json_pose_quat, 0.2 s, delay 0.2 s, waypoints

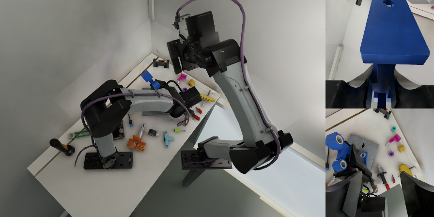R 270 -97 309, 70 25 -67, 38 -93 5, 64. L 289 7 147, 80 31 -51, -53 77 -36, 24. Camera -192 -8 837, 47 -2 -88, -2 -100 1
{"right": {"position": [0.270, -0.097, 0.309], "rotation": [0.056, -0.895, -0.185, -0.402], "gripper": 0.064}, "left": {"position": [0.289, 0.007, 0.147], "rotation": [0.497, -0.338, 0.800, -0.014], "gripper": 0.024}}

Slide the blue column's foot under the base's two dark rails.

{"right": {"position": [0.270, -0.062, 0.303], "rotation": [0.038, -0.903, -0.220, -0.368]}, "left": {"position": [0.290, 0.006, 0.147], "rotation": [0.493, -0.337, 0.802, -0.014], "gripper": 0.010}}
